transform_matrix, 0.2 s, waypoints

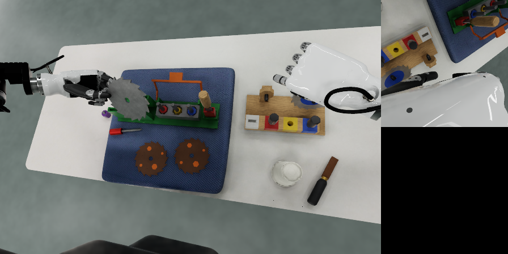R 435 -214 300, 17 40 -90, 34 83 44, 21, tips -36 127 220, -31 163 205, -40 120 159, -60 125 150, -80 130 142. L 399 180 289, -21 -98 3, 76 -18 -62, 3, tips 36 135 218, 33 155 206, 41 123 159, 61 128 151, 82 135 145. Camera 228 -136 745, 22 23 -95, 14 -97 -20
right matrix: -0.923 0.344 0.173 0.435 0.385 0.830 0.404 -0.214 -0.004 0.440 -0.898 0.300; gripper: 0.021; thumb: -0.036 0.127 0.220; index: -0.031 0.163 0.205; middle: -0.040 0.120 0.159; ring: -0.060 0.125 0.150; little: -0.080 0.130 0.142
left matrix: -0.614 0.762 -0.205 0.399 0.104 -0.179 -0.978 0.180 -0.782 -0.622 0.031 0.289; gripper: 0.003; thumb: 0.036 0.135 0.218; index: 0.033 0.155 0.206; middle: 0.041 0.123 0.159; ring: 0.061 0.128 0.151; little: 0.082 0.135 0.145

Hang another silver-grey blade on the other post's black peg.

right matrix: -0.936 0.301 0.184 0.429 0.352 0.834 0.425 -0.205 -0.025 0.462 -0.886 0.307; gripper: 0.026; thumb: -0.036 0.127 0.219
left matrix: -0.653 0.732 -0.193 0.392 0.051 -0.212 -0.976 0.169 -0.755 -0.648 0.101 0.287; gripper: 0.000
